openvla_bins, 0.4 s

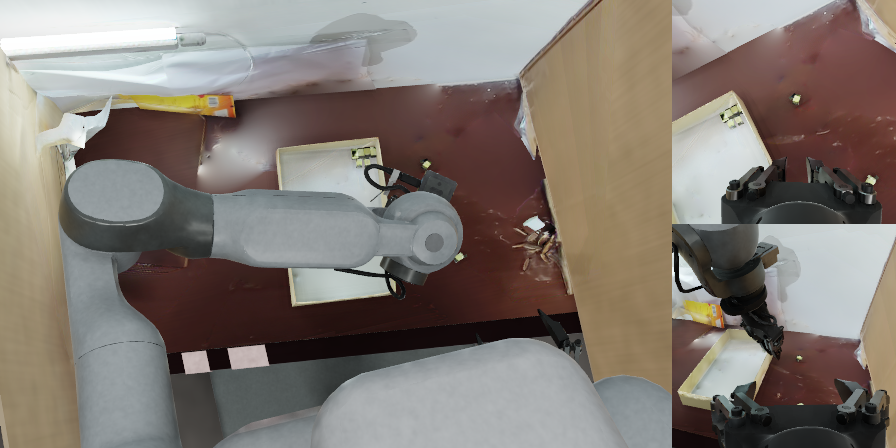R 228 133 1111, -32 -70 63, 93 -35 8, 89. L 115 -20 1273, 5 -14 99, 92 38 1, 24. Camera 1340, 0 -17 -99

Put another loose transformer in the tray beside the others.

128 128 128 128 128 128 255 153 161 127 118 145 177 67
